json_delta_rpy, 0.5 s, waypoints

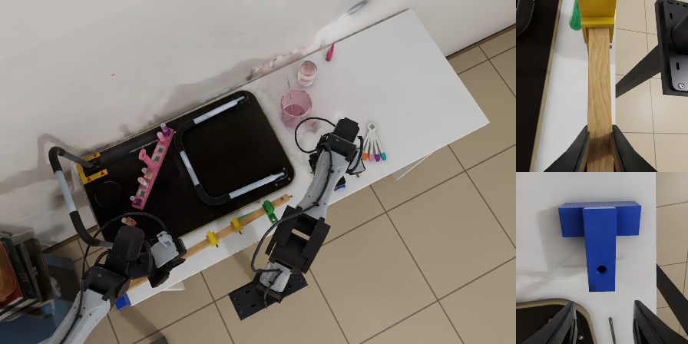R 199 -521 87, 0 -1 -100, -99 16 0, 44. L 176 -77 113, -10 -66 -75, -98 -4 18, 16. Camera 15 -224 1249, 23 -12 -97, -45 -89 0

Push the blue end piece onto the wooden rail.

{"right": {"position": {"x": 3.2, "y": 3.9, "z": -45.3}, "rotation": {"roll": 0.6, "pitch": -0.1, "yaw": 1.0}, "grip": 0.44}, "left": {"position": {"x": 0.0, "y": -0.1, "z": 0.1}, "grip": 0.00}}
